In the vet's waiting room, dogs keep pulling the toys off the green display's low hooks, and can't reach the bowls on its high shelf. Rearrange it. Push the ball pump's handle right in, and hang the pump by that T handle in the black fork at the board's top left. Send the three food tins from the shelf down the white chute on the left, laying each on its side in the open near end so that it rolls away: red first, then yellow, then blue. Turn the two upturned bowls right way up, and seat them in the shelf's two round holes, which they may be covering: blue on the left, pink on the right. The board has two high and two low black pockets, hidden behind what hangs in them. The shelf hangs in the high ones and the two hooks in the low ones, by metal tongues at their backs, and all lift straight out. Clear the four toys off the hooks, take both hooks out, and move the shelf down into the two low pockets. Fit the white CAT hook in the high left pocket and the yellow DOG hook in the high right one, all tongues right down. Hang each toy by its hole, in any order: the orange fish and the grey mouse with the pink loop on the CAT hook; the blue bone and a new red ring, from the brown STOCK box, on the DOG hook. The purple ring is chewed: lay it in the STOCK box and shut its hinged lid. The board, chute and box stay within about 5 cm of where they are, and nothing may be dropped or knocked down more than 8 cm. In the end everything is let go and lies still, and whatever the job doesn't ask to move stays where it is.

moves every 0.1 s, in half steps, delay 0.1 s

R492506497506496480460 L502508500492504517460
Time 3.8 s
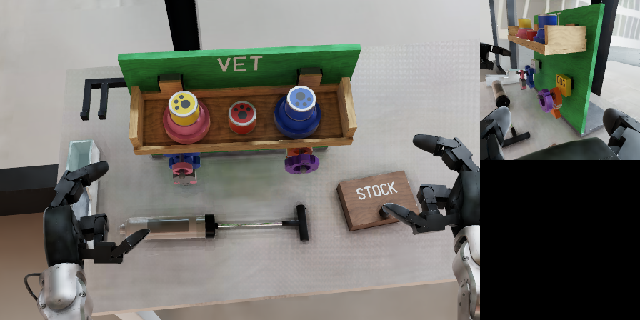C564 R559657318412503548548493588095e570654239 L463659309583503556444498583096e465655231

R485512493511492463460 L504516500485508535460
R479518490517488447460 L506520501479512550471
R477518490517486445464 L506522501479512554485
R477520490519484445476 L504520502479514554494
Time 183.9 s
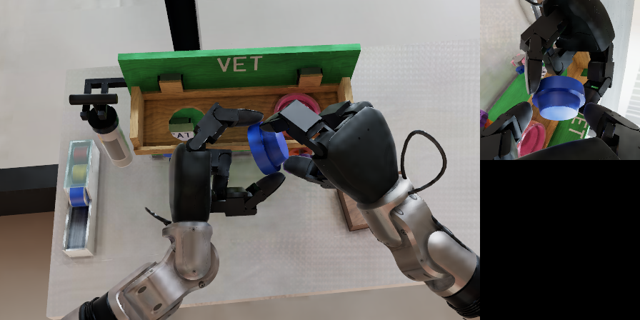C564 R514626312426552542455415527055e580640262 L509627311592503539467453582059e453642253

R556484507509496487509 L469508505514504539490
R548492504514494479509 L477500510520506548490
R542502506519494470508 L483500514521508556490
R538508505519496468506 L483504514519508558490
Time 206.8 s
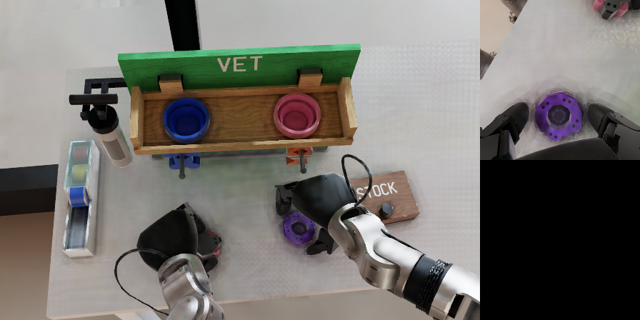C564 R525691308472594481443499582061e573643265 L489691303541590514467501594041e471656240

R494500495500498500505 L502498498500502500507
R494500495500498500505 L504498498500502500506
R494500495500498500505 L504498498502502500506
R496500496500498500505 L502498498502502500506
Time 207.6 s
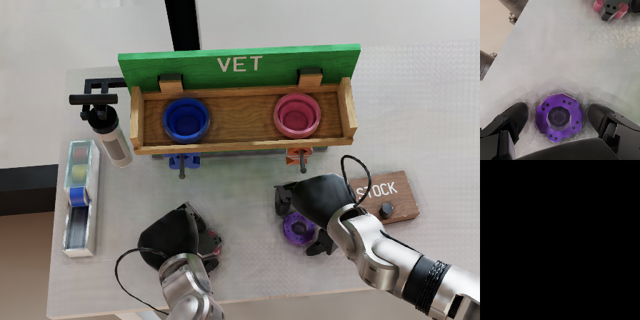C564 R525691307472594481443499582062e573643265 L489691303541590514467501594044e471656240

R498502498500498500505 L500498498500500500505
R498502498500498500505 L500500496500502502505
R498502498500498500505 L502500496500502500505
R496500498500498500505 L502498498502502500505
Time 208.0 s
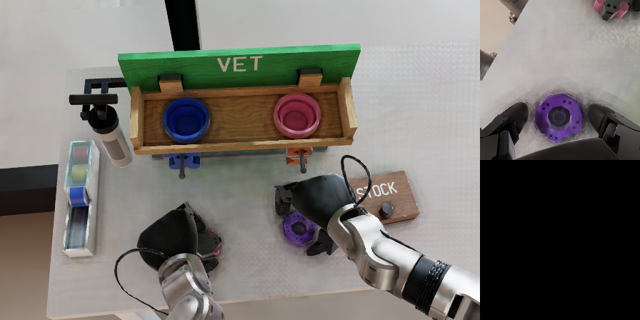C564 R525691307472594481443499582062e573643265 L489691303541590514467501594044e471656240

R498500498500498500505 L502498498502502500505
R498500498500498500505 L502498498500502500505
L502498498500500502505
L502498496500500502505
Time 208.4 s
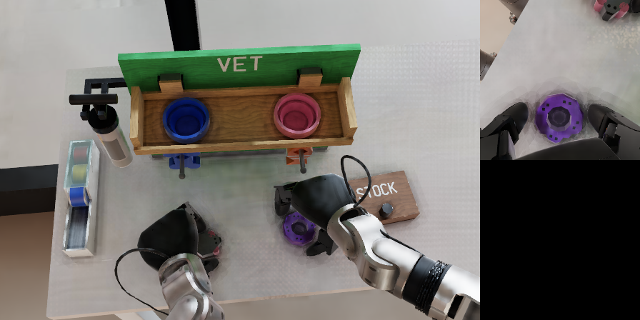C564 R525691307472594481443499582063e573643265 L489691303541590513467501594044e471656240

L500498498502500502505
L502498498502502502505
L502498498502502500505
L502498498502502500505
hold
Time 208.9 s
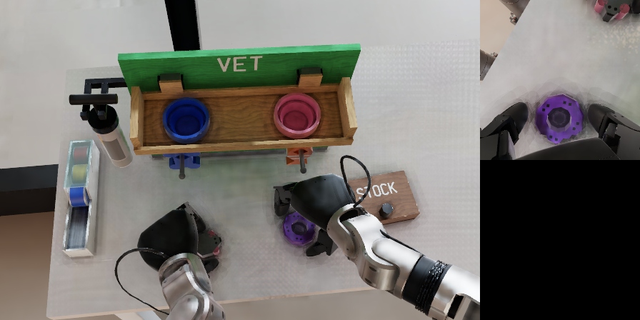C564 R525691307472594481442499582063e573643265 L489691303541590513466501594044e471656240

hold
hold
hold
hold
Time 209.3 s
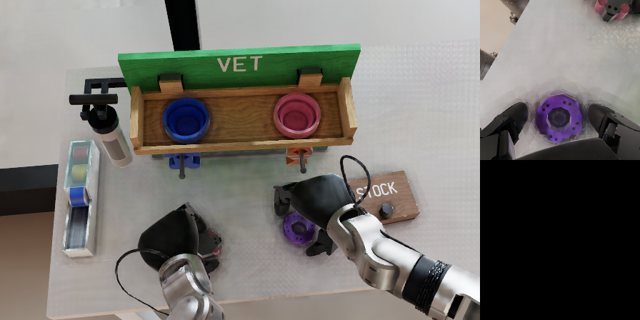C564 R525691307472594481442499582063e573643265 L489691302542590513467501594045e471656240

hold
hold
hold
hold
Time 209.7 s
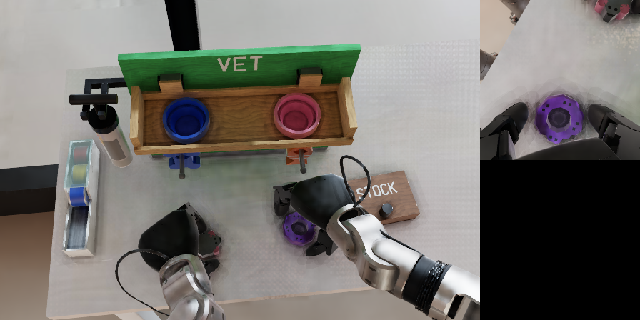C564 R525691307472594481442499582063e573643265 L489691302542590514467501594045e471656240

hold
R507476507504498498500 L488476497502502504500
R513450511508498497500 L476452494503504506500
R511450517525490490493 L480454498514514519530
R500462522540482484493 L493468505524524528530
